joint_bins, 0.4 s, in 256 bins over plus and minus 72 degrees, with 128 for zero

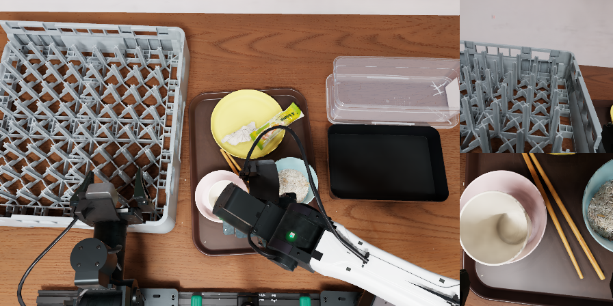R joints 62 80 61 -51 16 52, 191 -4 151, 40 15 -90, 12 -99 -11, 90. L joints 3 1 2 -7 1 -4, 240 262 186, 99 5 -10, 6 -100 6, 90. Camera 44 39 902, 32 1 -95, 1 -100 0

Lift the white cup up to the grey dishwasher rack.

135 148 149 111 131 137 255 128 128 128 128 128 128 255
